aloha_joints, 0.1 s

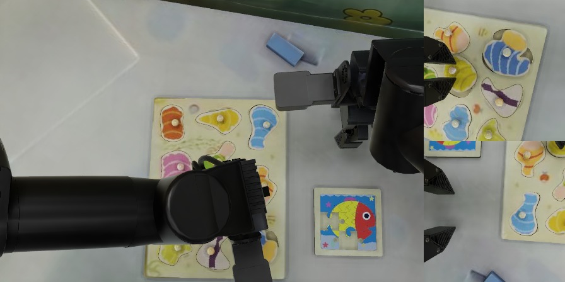R joints -44 -24 81 -67 18 33 55, 410 -158 61, 0 0 -100, 99 17 0, 47. L joints -36 16 -94 -76 -60 10 -63, 271 4 37, 13 5 -99, -33 95 0, 19. Camera 157 15 1035, 20 3 -98, 13 -99 0
[-0.628, 0.282, -1.649, -1.333, -1.044, 0.169, -1.103, 0.19, -0.769, -0.423, 1.412, -1.164, 0.315, 0.568, 0.952, 0.45]

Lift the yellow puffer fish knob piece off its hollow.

[-0.620, 0.261, -1.656, -1.294, -1.046, 0.169, -1.085, 0.18, -0.769, -0.423, 1.412, -1.164, 0.315, 0.568, 0.952, 0.46]
